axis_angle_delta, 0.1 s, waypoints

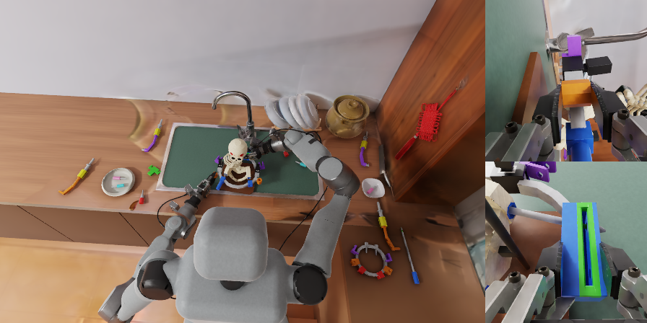R 636 18 63, 8 78 -62, 100 -10 0, 31. L 513 138 62, 88 -47 0, 0 0 100, 24. Camera -163 -35 1227, 55 3 -84, 6 -100 0

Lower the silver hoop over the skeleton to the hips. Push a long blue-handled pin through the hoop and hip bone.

right position: -0.3 0.3 0.0; rotation: -0.41 -0.21 0.89 0.3; gripper: 2.3
left position: 0.0 0.0 0.0; rotation: 0.18 0.09 -0.98 0.5; gripper: 1.3
